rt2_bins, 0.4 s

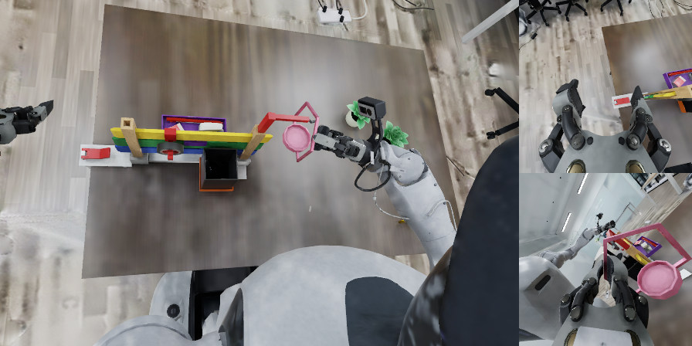R 370 -91 299, 20 97 16, 60 1 -80, 6. L 435 489 269, 81 -16 -56, -19 -98 0, 86. Camera 141 208 875, 24 -26 -94, -6 -96 26

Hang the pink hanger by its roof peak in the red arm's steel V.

0 128 130 122 128 128 128 255 128 128 128 128 128 128 74
